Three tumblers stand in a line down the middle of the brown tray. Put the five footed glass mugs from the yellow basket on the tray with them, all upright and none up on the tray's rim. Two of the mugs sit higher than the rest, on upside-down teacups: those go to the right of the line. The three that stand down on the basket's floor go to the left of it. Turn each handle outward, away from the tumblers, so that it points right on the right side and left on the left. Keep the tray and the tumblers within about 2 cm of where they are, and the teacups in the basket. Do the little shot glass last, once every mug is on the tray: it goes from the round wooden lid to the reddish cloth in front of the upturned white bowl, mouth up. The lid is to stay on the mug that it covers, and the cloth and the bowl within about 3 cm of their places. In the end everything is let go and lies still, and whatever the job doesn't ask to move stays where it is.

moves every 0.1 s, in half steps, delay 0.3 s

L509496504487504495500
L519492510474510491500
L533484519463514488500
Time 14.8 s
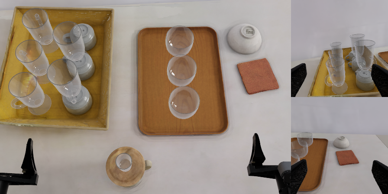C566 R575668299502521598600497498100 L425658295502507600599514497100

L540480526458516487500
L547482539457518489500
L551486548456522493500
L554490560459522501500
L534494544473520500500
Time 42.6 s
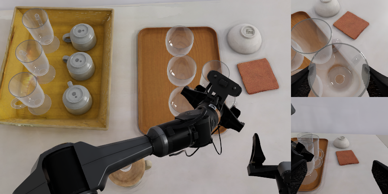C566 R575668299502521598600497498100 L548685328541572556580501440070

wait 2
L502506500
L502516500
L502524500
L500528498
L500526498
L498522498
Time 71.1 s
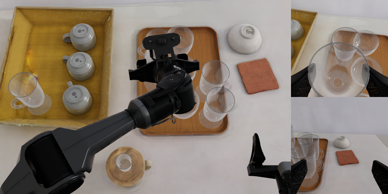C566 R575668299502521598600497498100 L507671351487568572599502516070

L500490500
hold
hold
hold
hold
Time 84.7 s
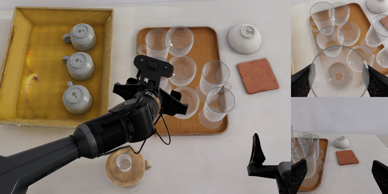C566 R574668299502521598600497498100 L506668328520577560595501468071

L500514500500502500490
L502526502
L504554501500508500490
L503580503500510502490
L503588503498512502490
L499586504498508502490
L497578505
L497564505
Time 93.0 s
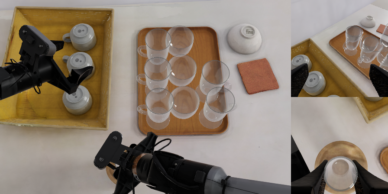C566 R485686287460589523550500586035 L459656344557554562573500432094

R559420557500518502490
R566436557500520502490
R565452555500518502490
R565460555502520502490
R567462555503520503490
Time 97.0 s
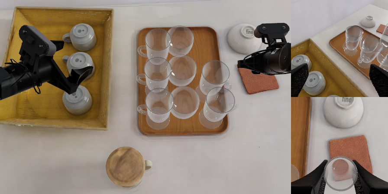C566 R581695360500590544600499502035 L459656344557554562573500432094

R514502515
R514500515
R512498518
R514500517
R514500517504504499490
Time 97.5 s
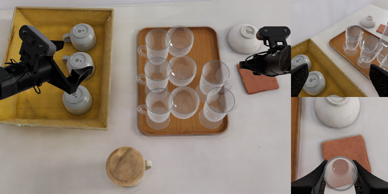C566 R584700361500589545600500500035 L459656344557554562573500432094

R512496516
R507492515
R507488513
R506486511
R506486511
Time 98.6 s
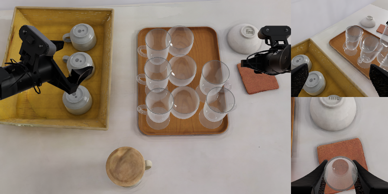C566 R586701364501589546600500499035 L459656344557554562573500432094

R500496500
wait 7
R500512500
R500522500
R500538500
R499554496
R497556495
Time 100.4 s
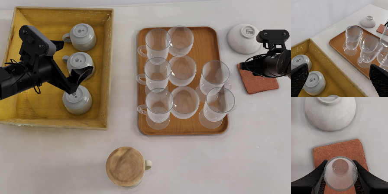C566 R586707365502588548600499498035 L459656344557554562573500432094

R496520493496500501519
R496520491
R496520491
R495522489495500503500
R496518491
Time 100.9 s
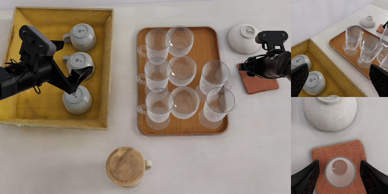C566 R586708366502587549600499499061 L459656344557554562573500432094

R497492484
R500462480
R500426463
R499400451
R501404447
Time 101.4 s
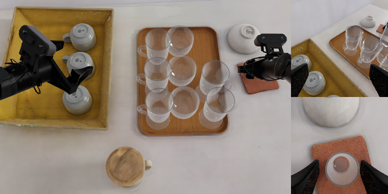C566 R586709363501588547600500499061 L459656344557554562573500432094

R501422449
R501448459
R501464467
R502478479
R501488487
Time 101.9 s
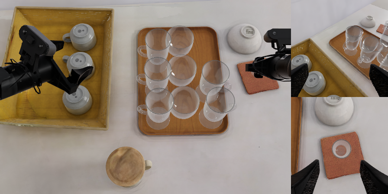C566 R586692355501588548600500499061 L459656344557554562573500432094

R502492491
R503494493
R503494493
R501492494
R501494496
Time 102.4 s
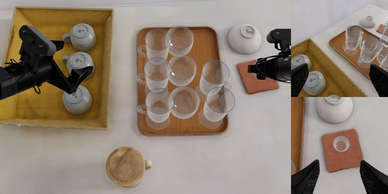C566 R585690354500588547600500499061 L459656344557554562573500432094

R502496498
hold
hold
hold
hold
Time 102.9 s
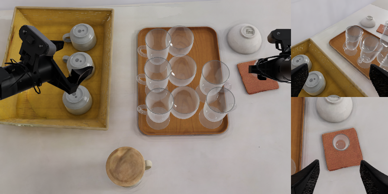C566 R586689353501588547600500499061 L459656344557554562573500432094

hold
hold
hold
hold
hold
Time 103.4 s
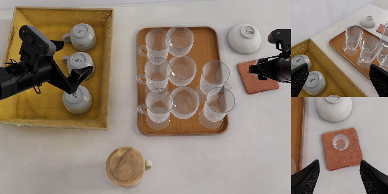C566 R586689353501588547600500499061 L459656344557554562573500432094

hold
hold
hold
hold
hold
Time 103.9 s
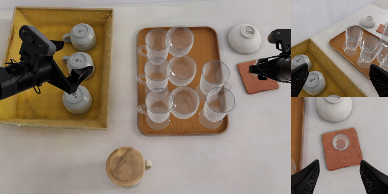C566 R586689353501588547600500499061 L459656344557554562573500432094

done
